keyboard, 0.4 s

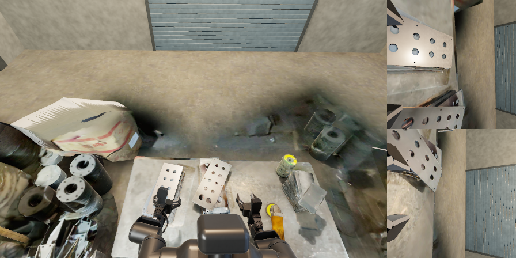R 287 1094 445, -6 34 94, 100 2 5, 68. L -136 1087 439, 15 60 79, 99 -2 -17, 107. Camera 1264, 0 76 65, 100 0 0

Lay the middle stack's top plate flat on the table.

R> a74 f35 w61 k12 e14 j2 x29
